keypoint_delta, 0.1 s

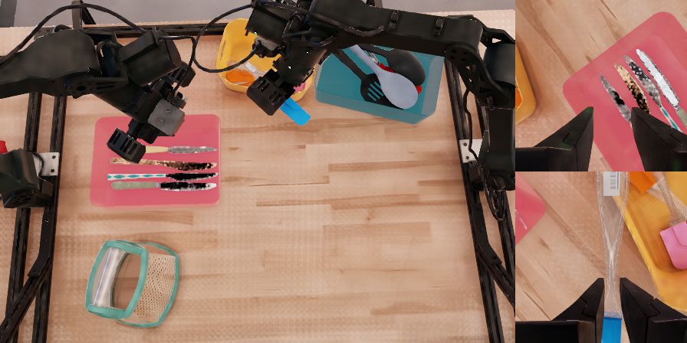R 41 809 397, -25 97 -1, 63 17 76, 8. L -145 747 302, 37 93 0, -54 21 -82, 24. Camera 936, 0 96 28, 100 0 0

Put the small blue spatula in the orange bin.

R494500561505500497486496490 L462502452505499507504497495
